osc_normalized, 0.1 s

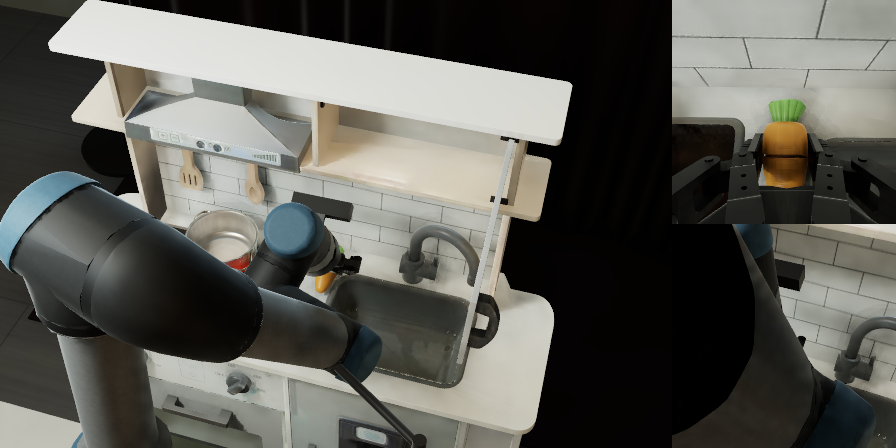R 512 12 29, 55 1 -83, 2 -100 0, 34. Camera -445 -300 1140, 67 21 -71, 30 -95 0

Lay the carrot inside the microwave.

[-0.093, -0.007, 0.075, -0.031, -0.063, 0.009, 1.00]
